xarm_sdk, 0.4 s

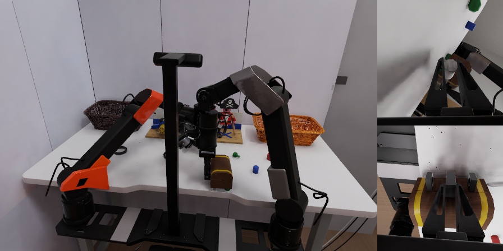R 135 -84 59, 0 -1 -100, 100 4 0, 12. L 304 -73 30, -44 -78 -45, 10 -54 84, 15. Camera -556 -117 520, 90 13 -41, 14 -99 1
right.set_servo_cartesian([135.0, -83.9, 59.1, -179.7, 0.6, 92.4])
right.set_gripper_position(109)
left.set_servo_cartesian([303.9, -72.6, 30.3, 118.1, 18.4, -19.8])
left.set_gripper_position(134)

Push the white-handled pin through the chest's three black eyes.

right.set_servo_cartesian([134.9, -83.8, 59.1, -179.8, 0.7, 92.4])
right.set_gripper_position(0)
left.set_servo_cartesian([297.7, -75.5, 34.3, 116.2, 17.5, -20.9])
left.set_gripper_position(0)
